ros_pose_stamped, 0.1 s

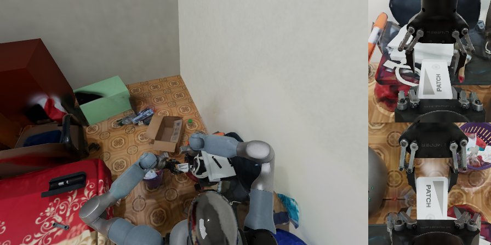R 486 39 598, -4 20 -98, 98 22 0, 85. L 477 73 598, 16 -66 -73, -97 -24 0, 63. Camera -67 77 1722, 65 -3 -76, -5 -100 -1
right_pose: {position: {x: 0.4859, y: 0.0387, z: 0.5984}, orientation: {x: -0.621, y: -0.777, z: -0.065, w: 0.081}}
right_gripper: {position: 0.0855}
left_pose: {position: {x: 0.4773, y: 0.0732, z: 0.5983}, orientation: {x: 0.732, y: -0.575, z: 0.286, w: 0.226}}
left_gripper: {position: 0.0629}

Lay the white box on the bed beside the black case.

right_pose: {position: {x: 0.4889, y: 0.0188, z: 0.6178}, orientation: {x: -0.640, y: -0.762, z: -0.066, w: 0.081}}
right_gripper: {position: 0.0823}
left_pose: {position: {x: 0.4731, y: 0.0890, z: 0.6032}, orientation: {x: 0.747, y: -0.553, z: 0.296, w: 0.222}}
left_gripper: {position: 0.0445}
